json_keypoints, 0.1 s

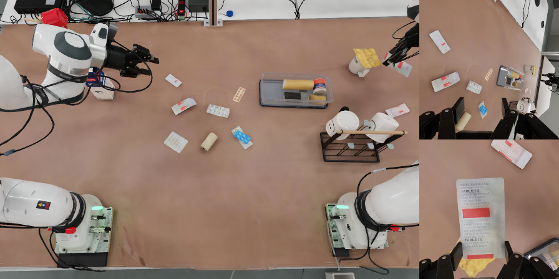R 607 -721 166, 5 15 -99, -82 57 4, 67. L 485 236 289, 20 -74 -64, 18 -61 77, 62. Camera -85 18 1038, 36 1 -93, 0 -100 -2
{"right": {"points": [601.3, -738.8, 284.7, 642.5, -746.0, 164.1, 571.3, -696.6, 168.0]}, "left": {"points": [460.1, 324.4, 366.1, 491.9, 210.2, 321.0, 477.2, 260.9, 257.6]}}

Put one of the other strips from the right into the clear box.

{"right": {"points": [589.7, -708.2, 295.3, 615.9, -698.5, 176.4, 576.3, -675.0, 178.5]}, "left": {"points": [460.2, 324.6, 366.2, 491.9, 210.4, 320.9, 477.2, 260.9, 257.8]}}
